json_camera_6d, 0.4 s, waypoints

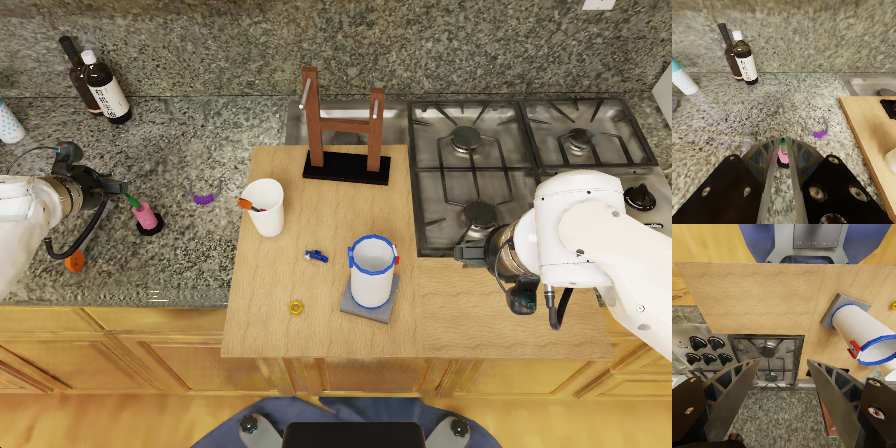R 239 46 728, 4 16 99, -100 1 4, 59. L -432 -82 907, 4 -25 97, 100 0 -4, 7. Camera 877, -3 -57 -82
{"right": {"position": [0.239, 0.046, 0.728], "rotation": [0.002, 0.987, -0.162, -0.999, 0.008, 0.037], "gripper": 0.059}, "left": {"position": [-0.432, -0.082, 0.907], "rotation": [-0.009, -0.968, -0.252, 0.999, 0.001, -0.037], "gripper": 0.007}}

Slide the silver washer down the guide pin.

{"right": {"position": [0.239, 0.046, 0.728], "rotation": [0.002, 0.987, -0.162, -0.999, 0.008, 0.037], "gripper": 0.060}, "left": {"position": [-0.430, -0.076, 0.911], "rotation": [-0.015, -0.968, -0.251, 0.999, -0.005, -0.042], "gripper": 0.000}}
